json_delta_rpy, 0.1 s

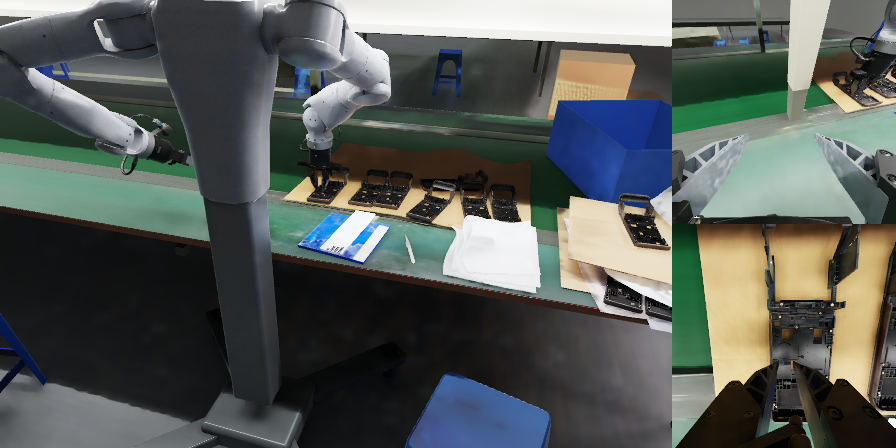R 429 -58 20, 1 0 -100, -4 -100 0, 17. L 248 304 146, 78 -21 -59, -26 -97 0, 83. Camera -923 -519 723, 83 25 -50, 29 -96 0

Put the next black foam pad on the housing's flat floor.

{"right": {"position": {"x": 0.2, "y": 0.1, "z": 1.5}, "grip": 0.28}}
